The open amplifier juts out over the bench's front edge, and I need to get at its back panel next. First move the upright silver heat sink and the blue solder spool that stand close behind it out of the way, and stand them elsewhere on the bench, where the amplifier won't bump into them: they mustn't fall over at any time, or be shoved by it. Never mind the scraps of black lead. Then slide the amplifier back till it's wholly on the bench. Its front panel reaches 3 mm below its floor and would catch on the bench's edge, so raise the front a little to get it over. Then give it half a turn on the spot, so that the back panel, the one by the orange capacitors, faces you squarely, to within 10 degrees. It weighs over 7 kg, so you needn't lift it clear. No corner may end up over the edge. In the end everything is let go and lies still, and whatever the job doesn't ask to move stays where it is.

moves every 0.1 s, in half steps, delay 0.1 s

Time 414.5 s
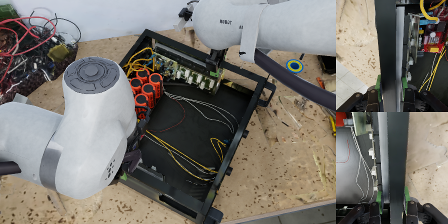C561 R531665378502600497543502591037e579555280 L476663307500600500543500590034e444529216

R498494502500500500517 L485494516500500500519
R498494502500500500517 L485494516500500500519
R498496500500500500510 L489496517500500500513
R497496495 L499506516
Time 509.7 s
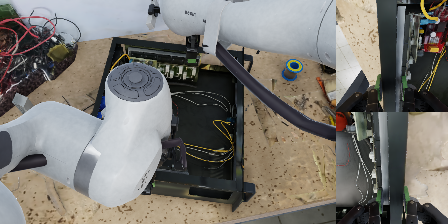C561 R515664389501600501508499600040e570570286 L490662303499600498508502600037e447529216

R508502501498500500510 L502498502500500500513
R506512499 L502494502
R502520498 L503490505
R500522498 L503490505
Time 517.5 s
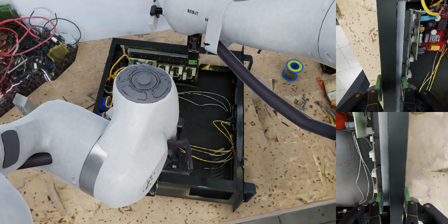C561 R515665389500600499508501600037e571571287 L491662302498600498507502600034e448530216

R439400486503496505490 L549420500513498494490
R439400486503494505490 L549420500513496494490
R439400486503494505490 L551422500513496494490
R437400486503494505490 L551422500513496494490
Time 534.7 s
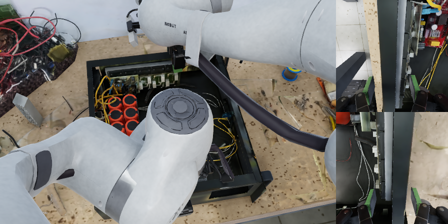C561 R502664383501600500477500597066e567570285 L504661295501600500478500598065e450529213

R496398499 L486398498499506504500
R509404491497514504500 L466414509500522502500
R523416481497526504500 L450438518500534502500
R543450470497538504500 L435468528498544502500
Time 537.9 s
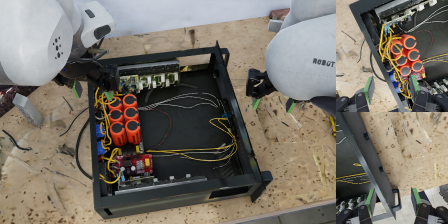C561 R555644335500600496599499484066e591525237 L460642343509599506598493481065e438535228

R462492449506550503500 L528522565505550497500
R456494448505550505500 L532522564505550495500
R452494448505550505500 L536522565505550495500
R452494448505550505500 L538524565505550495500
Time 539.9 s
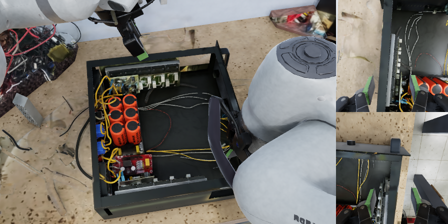C561 R535647300500600498528498404066e593523214 L484643377532594507527497404065e437564257

R472486487505512505500 L506532523501514506500
R473486492505508505500 L503532519499512508500
R476486496505504505500 L500532512499506508500
R480486501505502505500 L498532510498504510500
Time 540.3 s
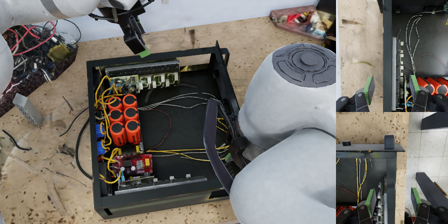C561 R534647298500600498522498402066e593523213 L485643380534594506521499402065e438568259

R479488503505500505500 L495530505498502510500
R479488505505500505500 L495530503496500510500
R483490503506498503500 L494530501496500510500
R489492502 L498526502497500508500
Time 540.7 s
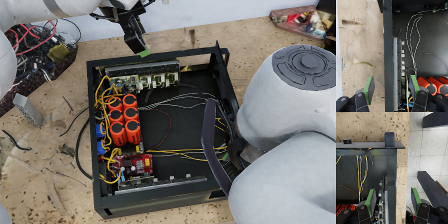C561 R532646298498600500521500402066e593523212 L485644380533594505519499402065e438570260

R496494501 L499518504
L500508502
hold
L498496500
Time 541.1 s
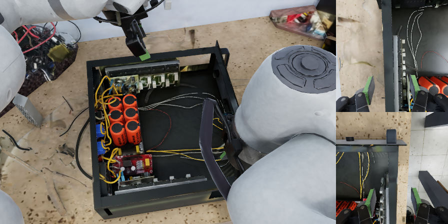C561 R531645298498600501522502402066e593523211 L485647381531595504518499402065e439573261

L496496497
L498498498
hold
hold
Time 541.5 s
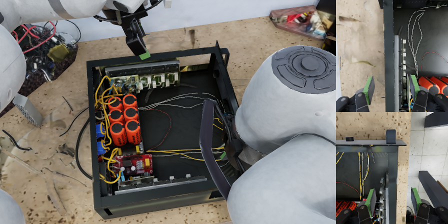C561 R531645298498600501521502402066e593523212 L485647381530595504519498402065e439573261

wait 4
R494522501498502500500 L500518500502500498500
R489542502498506498500 L502536502503502496500
R484564501496508497500 L505554505505502495500
R479576503495508495500 L507562509505504493500
R481568507495506495500 L506552511505504493500
R486562512497502495500 L504546511505504493500
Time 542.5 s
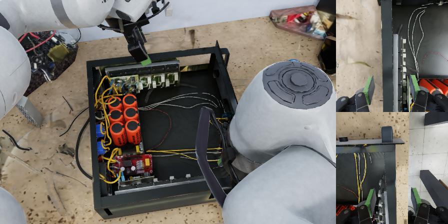C561 R529651296498600501517501402066e591523215 L486653380530595504520498402065e439574261

R492554515 L502538512507504493500
R496540515 L502526512507506493500
R498536514 L500526510507506493500
R498534514 L501524508505506495500
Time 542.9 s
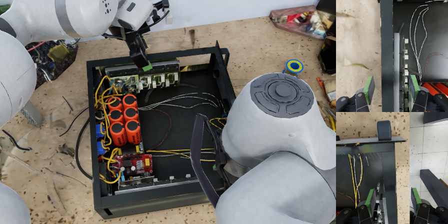C561 R528658296498600499516500401066e589523221 L486658381531595504520498402065e439576262

R498534512 L501526508505504495500
R500530512 L501520508505504495500
R500530510 L502520511507504495500
R500530510 L502520511507506495500
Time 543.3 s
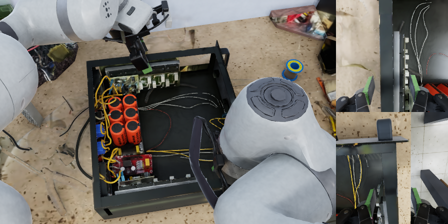C561 R528660297498600499516500401066e588523223 L486661381531595504520498402065e439577262

R500532510 L502524511507506495500
R501534508 L501524508507506495500
R501530508 L500520510507504495500
R501524508 L501514508505504495500
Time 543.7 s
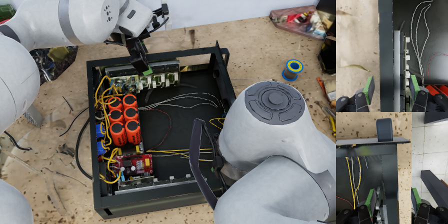C561 R528663297498600500516500401066e587524225 L486663381531595504520498402065e439578263

R501518508 L501510508505504495500
R501516508 L501506508505504495500
R499512508 L501506508505504495500
R497510508 L501506508505504495500
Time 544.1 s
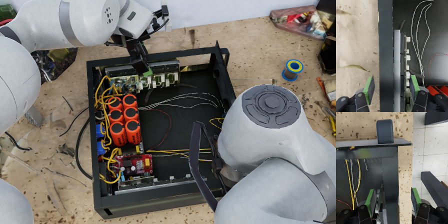C561 R529664297499600500517500401066e586524227 L486664381531595504520498402065e439578263

R495504505 L503506509505504495500
R493500505 L503504505503504494500
R495496505 L506502501
R497496504 L508498499
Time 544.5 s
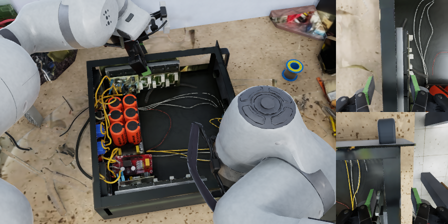C561 R528666298500600500517500401066e586524229 L485665382532595506518500402065e438579263

L508496499
L506496499
R503500496 L504498499
R503500496
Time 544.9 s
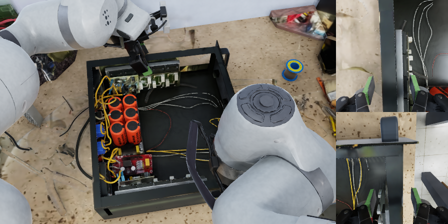C561 R528665298499600500517500401066e586524229 L486665382533594506517500401065e438579263

R503500496
hold
hold
hold
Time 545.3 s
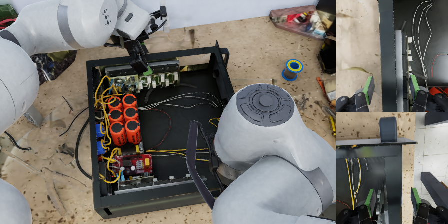C561 R528665298500600500517500401066e586524229 L486665382534594506517500402065e438579263

hold
R500498500500500500460 L498500500500500500460
R500498500500500500460 L498500500500500500460
R500498500500500500460 L500498500500500500460
R500498500500500500460 L500498500500500500460
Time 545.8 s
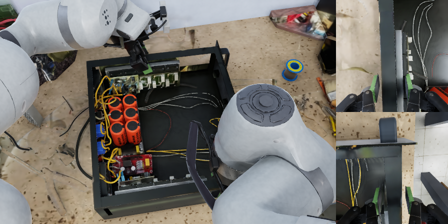C561 R528665298500600500517500401038e586524229 L486665382534594505517500402042e438579263

R500498500500500500470 L500498502502500500463
R498494498502500502475 L500498502502500500463
R498494498502500502475 L500498502502500500463
R498494498502500502475
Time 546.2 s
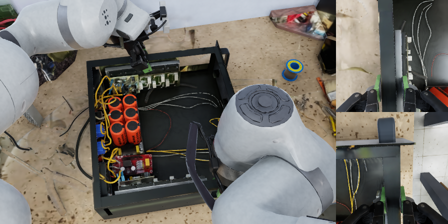C561 R528666298500600499517499402024e586524229 L486665382534594505517499401037e438579263

R498494498
R498494498
R498494498
R498494498
R498494498
R498494498
R498494498
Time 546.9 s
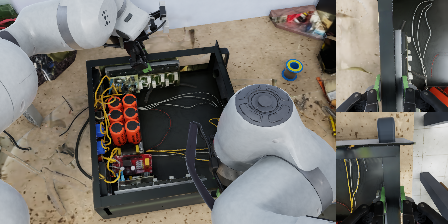C561 R528666298500600499517499402024e586524229 L486665382534594506517500402037e438578263

R498494498
R498494498
R498494498
R500494498
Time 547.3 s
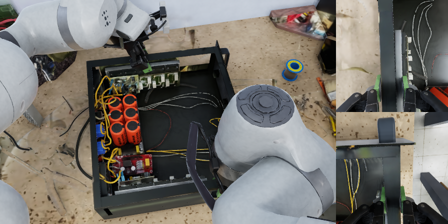C561 R528666298500600499517499402024e586524229 L486665382534594506517500402037e438578263

R500494498
R500494498
R500494498
R500494498
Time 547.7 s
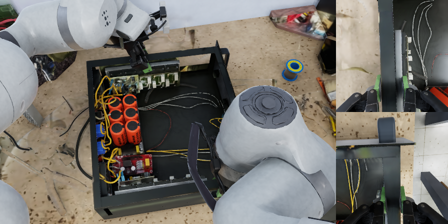C561 R528666298499600500517500402024e586524229 L486665382534594506517500402037e438578263

R500494498
R500494498
R498490500 L500492502
R498484500 L500486502
R496478501 L499478504
R495470503502502498490 L501472506
R495464505 L499466508
R497458508 L496458510502498502490
R498450510 L496452512
R498444512 L494444513
R500436514504502499490 L491438517
R501430516 L491432519
R503426519 L489426520
R507422521 L490422523
R511428522 L490424523
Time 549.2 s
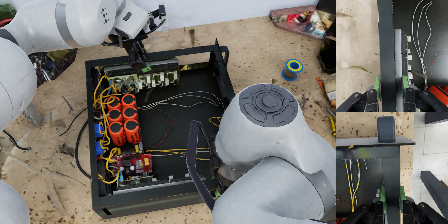C561 R527664297498600500517500401025e586524227 L485664381534594505517499401037e438578263

R500500500500500500490 L500500500500500500490
hold
R490500498
R480494499 L498496502
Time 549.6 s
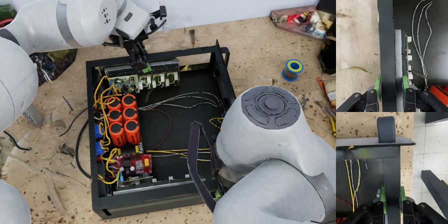C561 R527665297497600500516501401025e586524227 L486664381533594505516499401037e438578263

R468484499 L491490503
R468484499 L491490503
R468484499500498498529 L491490503498498500517
R468484499500498498529 L491490503498498500517
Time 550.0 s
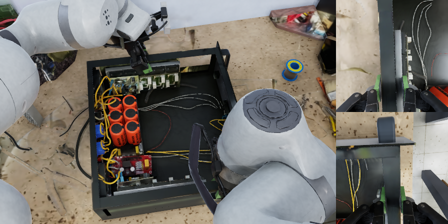C561 R527665297497600500516501401025e586524227 L486665381533594505516500401037e438578263

R468484499500498498529 L491490503498498500517
R476490498499500496519 L492492499498498500512
R494506501495500495506 L495500491
R503518505495502495500 L498508488494500501500
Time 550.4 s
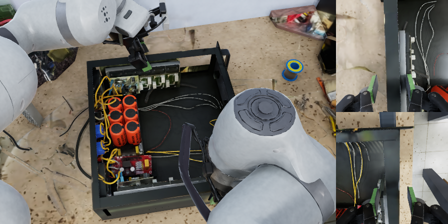C561 R523661296497600502517503402054e587524225 L485662383534594507517502401053e438578263

R507524509 L500510486494500501500
R504524511 L500510488
R504520513 L501508492
R500516512 L501506496
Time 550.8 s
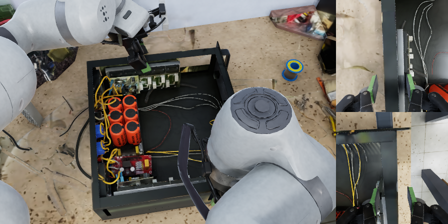C561 R524662295498600501516501401054e586524225 L485663382533594506516500401053e438578263

R496508510 L500504498
R495502505 L502504500
R498496502500498498500 L504504501
R500494498501498494500 L506504503
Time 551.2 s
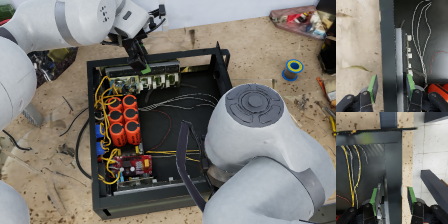C561 R523664297499600499517499401054e585524229 L485663381533594505516499401053e438578263

R501494496 L506502503
R501496494 L506500503
R499496492 L506500503
R499498492 L506500503
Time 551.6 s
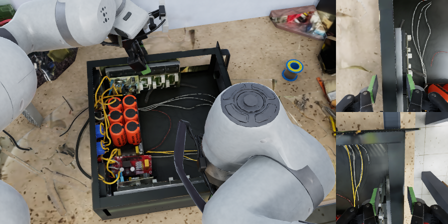C561 R523663298501600500517500401054e585524229 L485664381533594505516499401053e438578263

R499498492 L506500503
R499498492 L503500505
R499498494 L501500504
R501498496 L501500504
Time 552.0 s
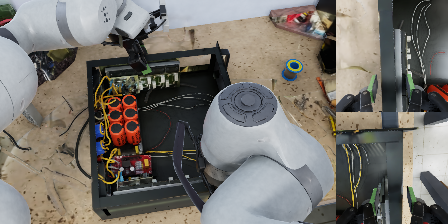C561 R523663297501600500517499401054e585524229 L486664381533594504516499401053e438578263

L499500504
L499500504
L499500504
L499500504
L499498504
L501500504
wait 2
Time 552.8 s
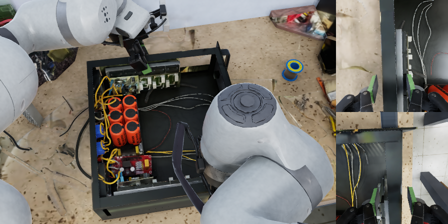C561 R523663297502600499517499402054e585524229 L486663381533594505517499401053e438578263

hold
R506500499502502502500 L500502500500500498500
R512502500 L502502500
R516504499
R522506500 L504504501502500498500
R527508498501504504500 L506504501
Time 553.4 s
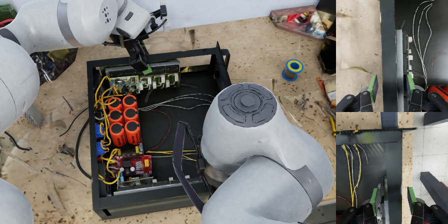C561 R524664297502600499517499401054e585524229 L486664381533594505517499401053e439579263

R529508498 L506504503503502496500
R523506498 L506504501
R516502499 L506502501
R512500498 L506500501
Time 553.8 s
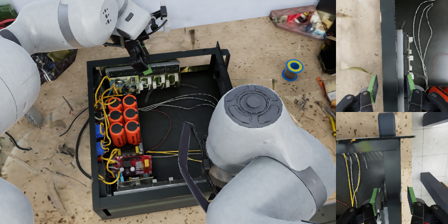C561 R526665297502600499515499401054e585524229 L486665382533594505517499401053e439579263

R511498498 L506498501
R511498498 L506498501
R511500498 L504500501
R511500498 L504500499
R508498499
